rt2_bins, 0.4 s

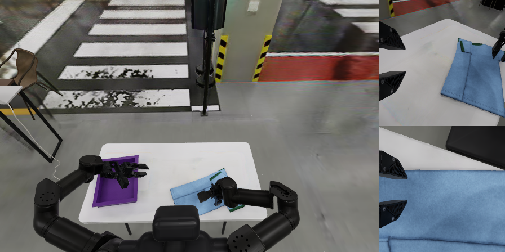R 344 -223 66, 7 3 -100, 94 34 8, 36. L 475 199 225, 30 -72 -63, -47 46 -75, 35. Camera -105 -48 1313, 65 -2 -76, -2 -100 0

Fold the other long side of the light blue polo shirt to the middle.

0 107 122 108 112 169 126 165 128 128 128 128 128 128 165
